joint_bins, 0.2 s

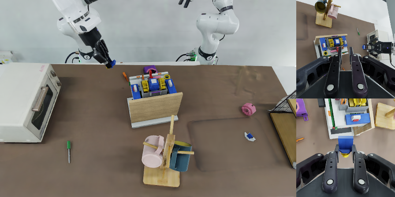R joints 32 -29 -11 -134 16 126 -78, 435 -184 312, 20 41 -89, 97 3 23, 28. L joints -21 -42 -16 -118 -17 122 -33, 367 111 548, 56 -42 -72, -7 -88 46, 19. Camera 1031 -35 884, -58 3 -81, 1 100 2

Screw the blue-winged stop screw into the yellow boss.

137 133 131 142 136 130 124 1 129 134 122 126 127 141 127 53
